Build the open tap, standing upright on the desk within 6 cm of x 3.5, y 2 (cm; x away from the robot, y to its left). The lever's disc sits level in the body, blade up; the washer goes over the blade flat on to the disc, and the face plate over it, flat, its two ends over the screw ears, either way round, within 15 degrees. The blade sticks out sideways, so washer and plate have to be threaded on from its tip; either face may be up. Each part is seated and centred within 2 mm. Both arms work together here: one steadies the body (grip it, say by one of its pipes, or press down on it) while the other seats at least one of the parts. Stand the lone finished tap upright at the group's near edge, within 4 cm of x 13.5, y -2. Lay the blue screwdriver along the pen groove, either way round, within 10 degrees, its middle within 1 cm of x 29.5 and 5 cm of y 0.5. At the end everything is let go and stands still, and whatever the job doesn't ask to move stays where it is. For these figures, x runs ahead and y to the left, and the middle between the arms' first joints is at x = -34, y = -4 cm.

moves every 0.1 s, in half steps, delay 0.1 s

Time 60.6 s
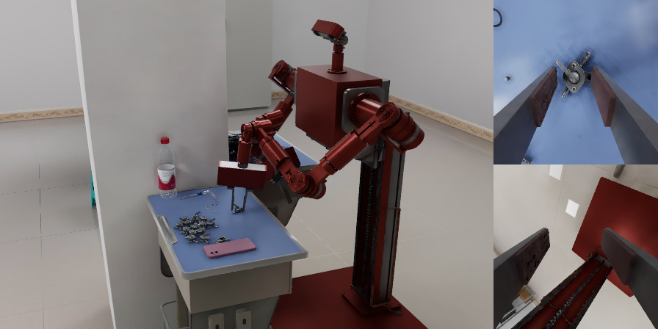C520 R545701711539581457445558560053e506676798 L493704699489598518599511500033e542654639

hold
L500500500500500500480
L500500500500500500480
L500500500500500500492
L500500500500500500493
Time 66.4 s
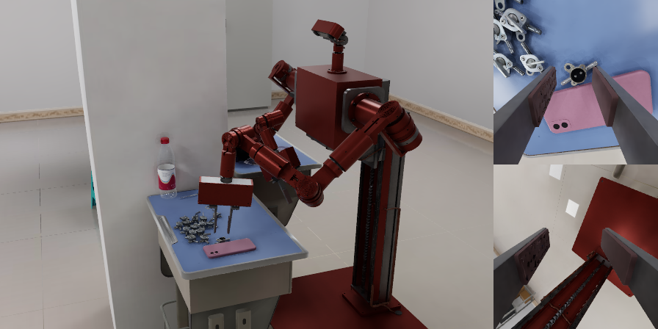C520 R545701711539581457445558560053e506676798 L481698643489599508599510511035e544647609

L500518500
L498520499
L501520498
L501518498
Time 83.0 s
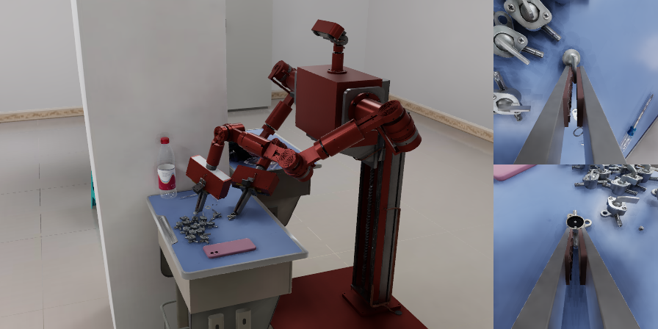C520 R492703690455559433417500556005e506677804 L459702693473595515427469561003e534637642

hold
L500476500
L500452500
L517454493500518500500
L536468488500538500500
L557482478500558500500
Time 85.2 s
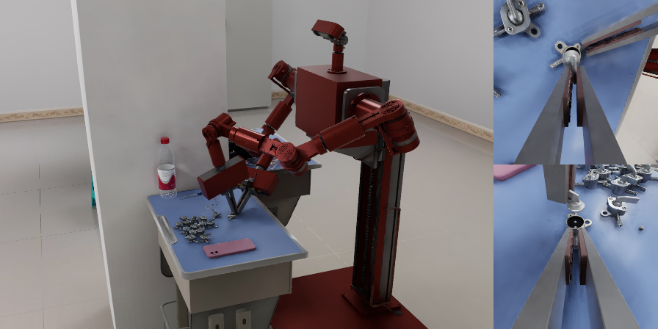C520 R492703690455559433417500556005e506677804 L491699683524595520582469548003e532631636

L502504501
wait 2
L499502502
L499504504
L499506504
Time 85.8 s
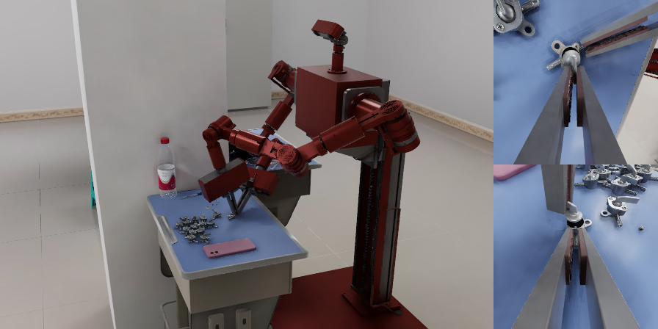C520 R492703690455559433417500556005e506677804 L492700683524595521582469548003e532632637

L499506504
L499504502
hold
hold
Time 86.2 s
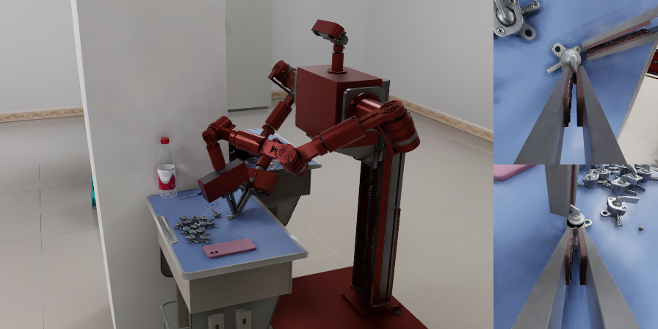C520 R492703690455559433417500556005e506677804 L491701683524595521582469548003e532632637

hold
L503500499
L503500497
L503500497
L503502497
hold
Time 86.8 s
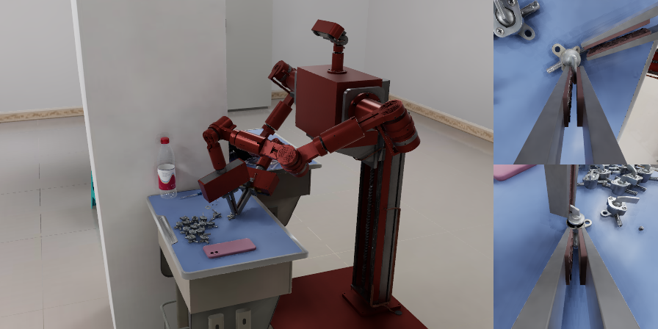C520 R492703690455559433417500556005e506677804 L492701683523595521583469547003e532633637

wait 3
L500502500
L499504502
L499506502
L499506502
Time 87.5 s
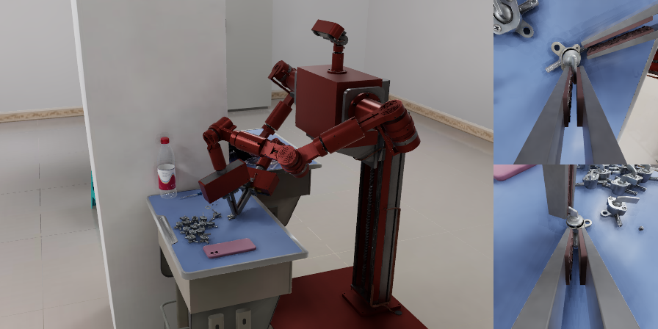C520 R492703690455559433417500556005e506677804 L492701683524595521582469548003e533633637

hold
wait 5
L500502500
L499504502
hold
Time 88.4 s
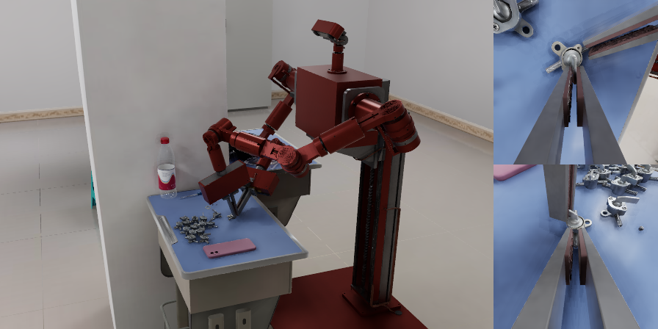C520 R492703691455559433417500556005e506677804 L492702683524595520582469548003e533633637

hold
hold
hold
L500500500500500500514
L500500500500500500512
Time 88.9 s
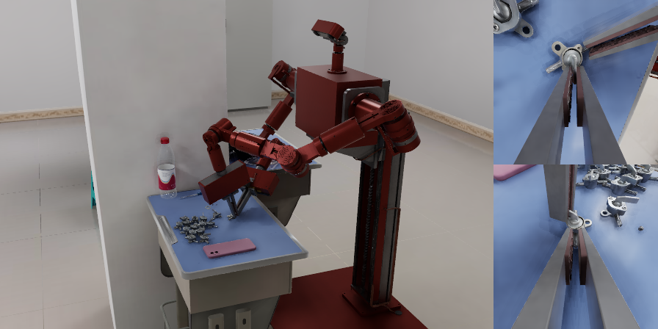C520 R492703691455558433417500556005e506677804 L492702684524595521583469547010e533633637

hold
hold
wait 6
L500494500
L500488500
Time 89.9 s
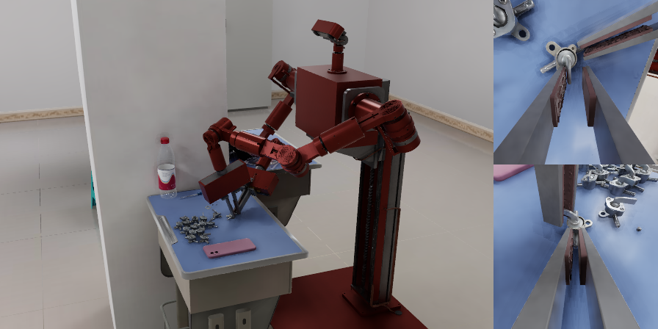C520 R491703691454558433417499556005e506677804 L492702684524595521582469547015e532633637

L499480497
L498472499
L500476500
L500484500
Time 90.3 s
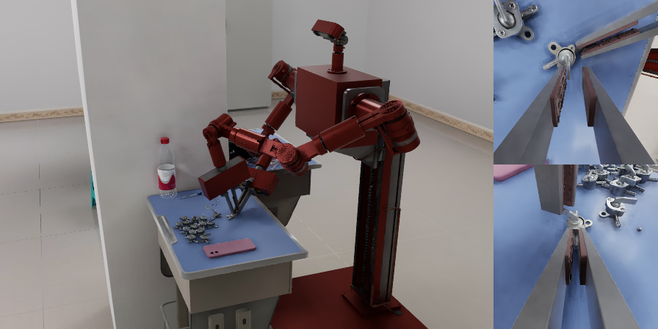C520 R492703691455558433417500556005e506677804 L492697684524595520583469547015e532632637

L500492500
hold
hold
hold
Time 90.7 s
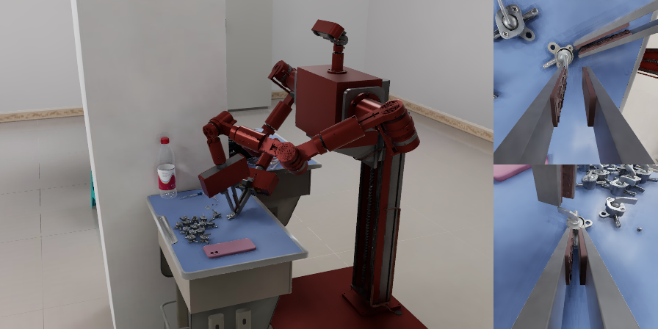C520 R492703691455558433417500556005e506677804 L492696684524595520583469547015e532631637

R500500500500500500514 L500500500500500500513
R500500500500500500513 L501500498500500500513
R500500500500500500505 L500500500500500500505
hold
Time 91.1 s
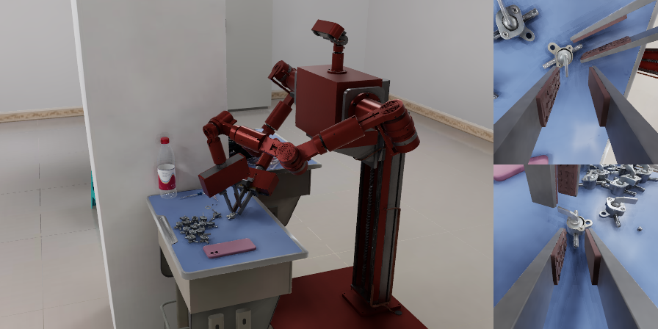C520 R492703691455558433417500556018e506677804 L492696684524595520583469547028e532631637

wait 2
R506482506
R513462511
R529472513507498479500 L488488517509504512500
R541492515512496460500 L477476534518510521500
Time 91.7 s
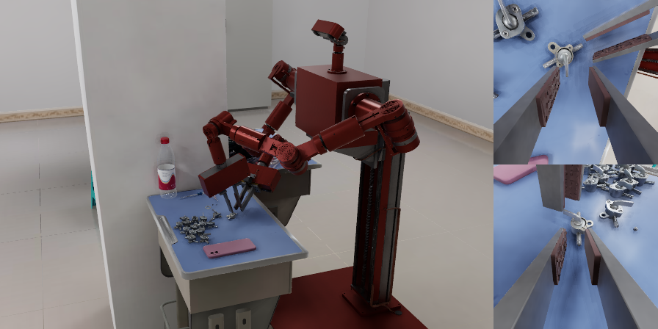C520 R496700693459564435417504555018e506677802 L491695685521595522584471545028e533633635

R551496516513496453500e504496476 L459484562532518535500
R556500520515496452500e510500474 L442496585544524548500
R559500519513496452500 L440504589538520541500
R557500518515496452500 L445506582527516531500
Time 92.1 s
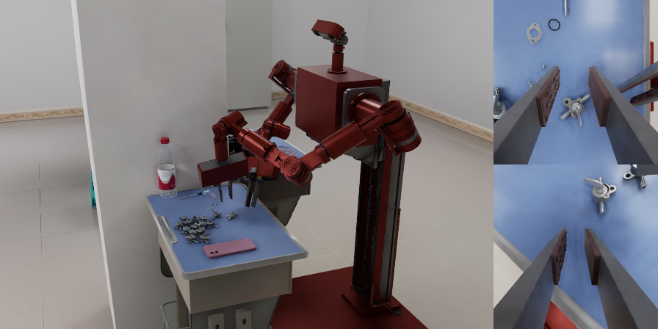C520 R508700697487580441421528554018e506675797 L480693701499589546596488527028e535640632

R559500519515498452500 L454506575523514525500
R559500519513496452500 L463508561518510521500
R568502524512496460500 L476520538510504512500
R579502529510498467500 L489532519505502504500e501500504
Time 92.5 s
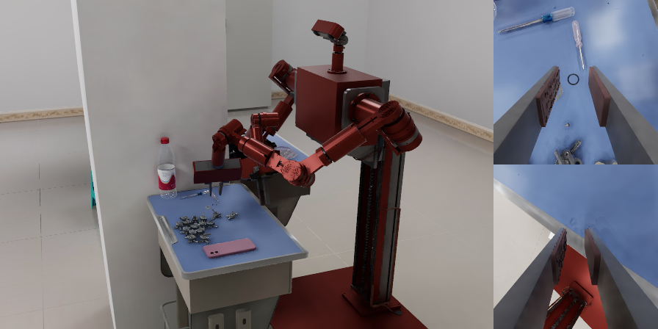C520 R520700702516585450432546557018e507675794 L471695714489581558598501518028e537644636

R587502529508498473500e514512507 L497532508e499498497
R586504533509498476500e514512514 L499526502
R572506530507498479500 L499512502
R563504525504498482500
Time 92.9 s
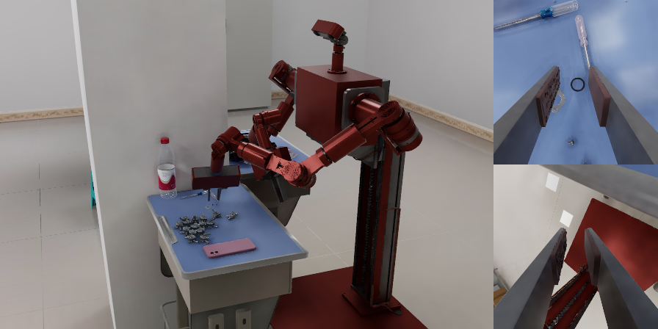C520 R538700708533583455441555559018e510677795 L471701714489581558598500518028e537645636

R545502516502498488500
R530502511503500491500
R513502505
Re490496503
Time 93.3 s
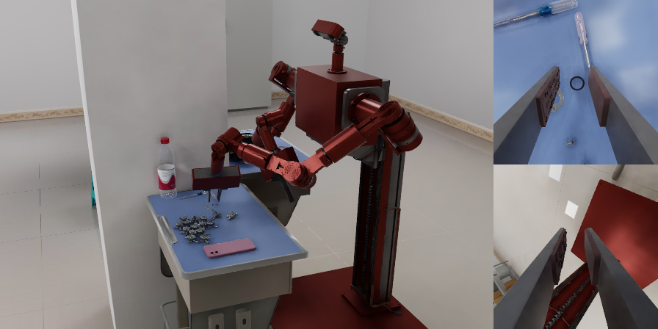C520 R545701710538581457445558560018e513679796 L471701714489581558598500518028e537645636

Re489496502
hold
hold
hold
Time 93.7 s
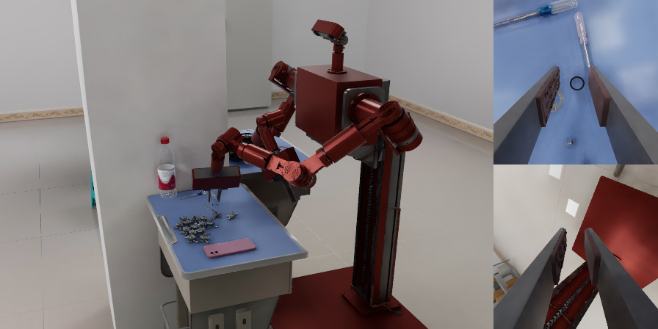C520 R546701711539581457445558560018e513679797 L471701714489581558598500518028e537645636

L502510501
L505518504
L505516504
L501512503
L499512502
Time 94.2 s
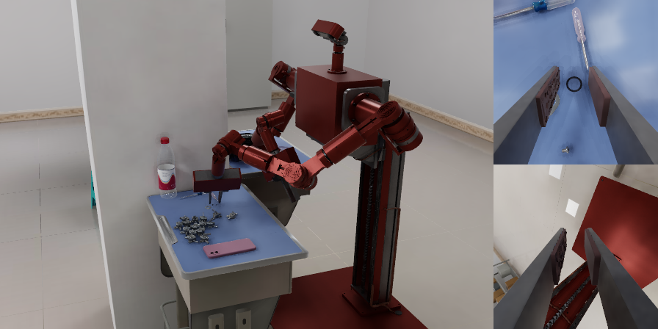C520 R546701711539581457445558560018e513679797 L472703715489581558598500518028e538646637

L500512500
L500506500
hold
hold
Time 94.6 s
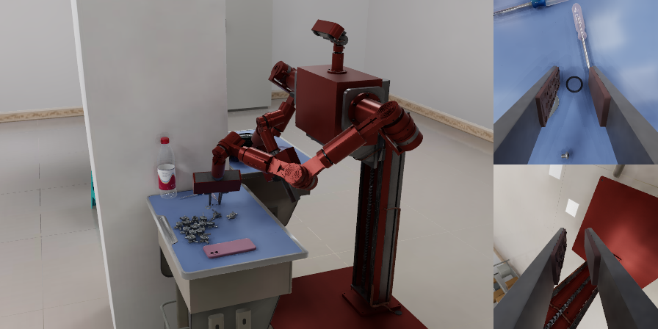C520 R546701711539581457445558560018e513679797 L471704716489580558598500518028e538647637

hold
L501502498500500500483
L501500498500500500483
L500500500500500500493
hold
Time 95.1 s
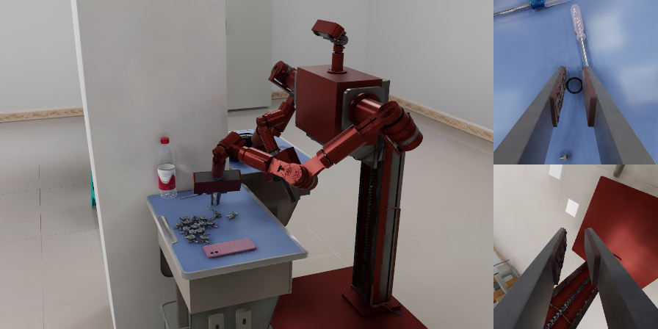C520 R546701711539581457445558560018e513679797 L472704716489580559598500518015e538647637

hold
hold
L500500500500500500506
hold
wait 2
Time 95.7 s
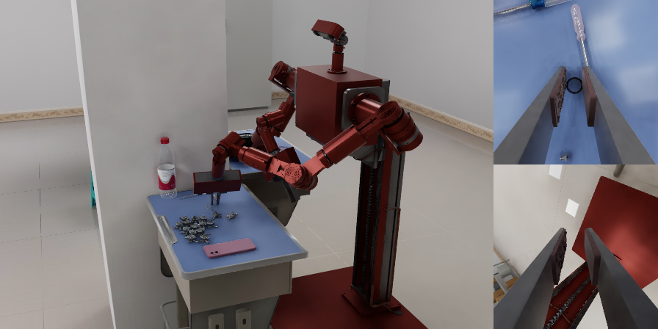C520 R546701711539581457445558560018e513679797 L472704716489580559598500518015e538647636

L501484496
L502466494
L507468486509498503500
L513476477519496505500
L519486466524494504500
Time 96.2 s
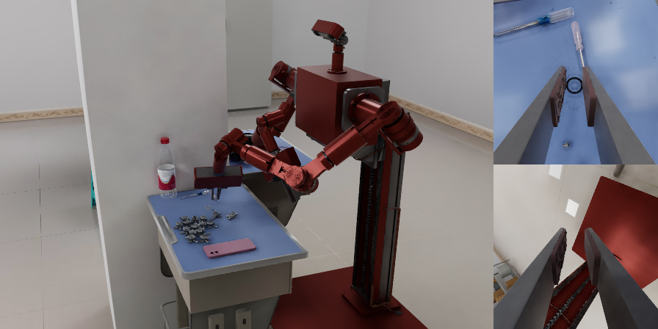C520 R546701711539581457445558560018e513679797 L473699713487576563598502519015e541651630

L522484463528494506500
L522488461528494506500
L522486461525494507500
L524486462525494507500
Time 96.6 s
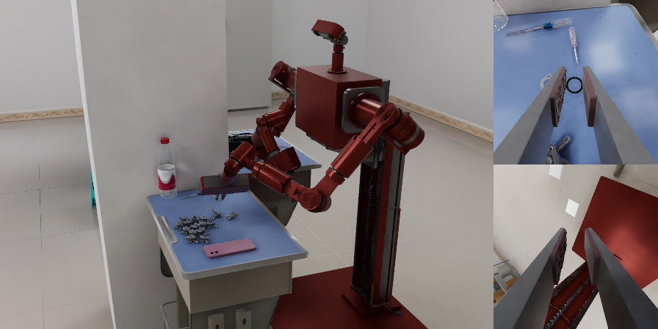C520 R546701711539581457445558560018e513679797 L478695706480561577597503523015e552662619

L524490462528494506500
L522492461528492506500
L522492461526490505500
L526494458523488506500
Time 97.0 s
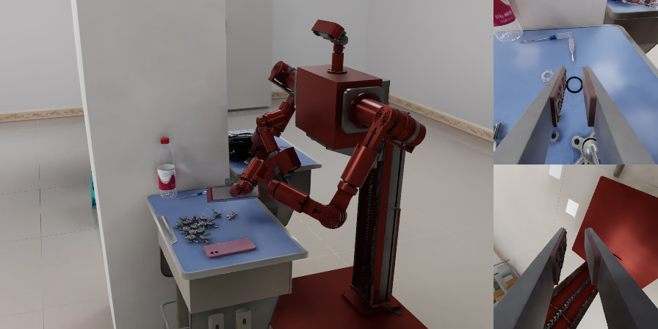C520 R546701711539581457445558560018e513679797 L482692698473544586596502529015e566672611

L526496456521484507500
L528498457521484506500
L528500457521484506500
L528504457519484505500
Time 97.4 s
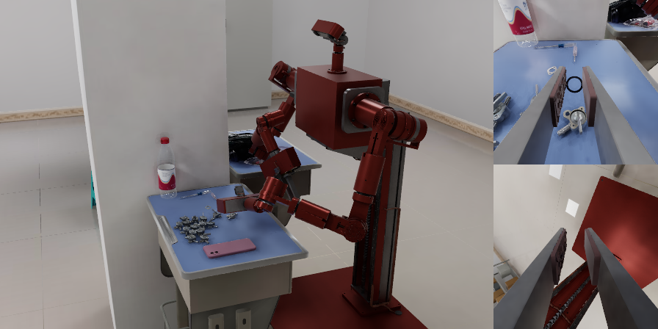C520 R546701711539581457445558560018e513679797 L488691689461528588592502540015e582680608

L526504456519484505500
L524508462519486505500
L520512469517488506500
L509520486508494503500
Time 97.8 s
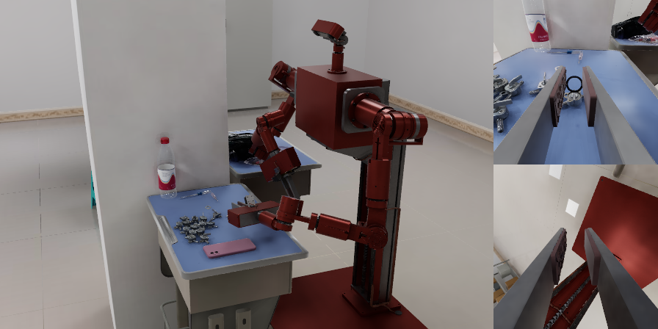C520 R546701711539581457445558560018e513679797 L492692681451514586587501549015e595684609

L503528497
L499520504
L496512505
L499504504
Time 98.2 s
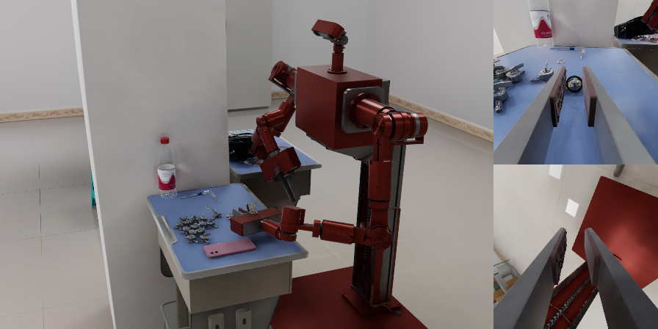C520 R546701711539581457445558560018e513679797 L492697681450514585586501550015e598685611

hold
hold
hold
L497502503
L494504506
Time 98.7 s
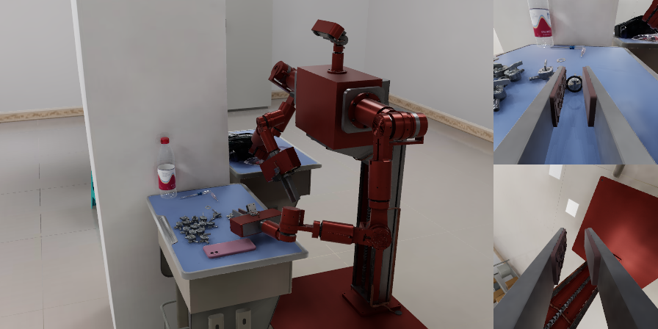C520 R546701711539581457445558560018e513679797 L492697681450513585586500551015e597685611

L494502506
L495500507
L497502508
L495502507
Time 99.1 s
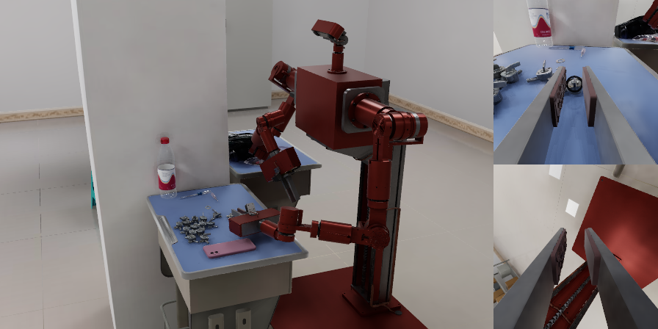C520 R546701711539581457445558560018e513679797 L491697682450513586586500550015e597686612

hold
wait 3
L499502502
L499504504
L498502506
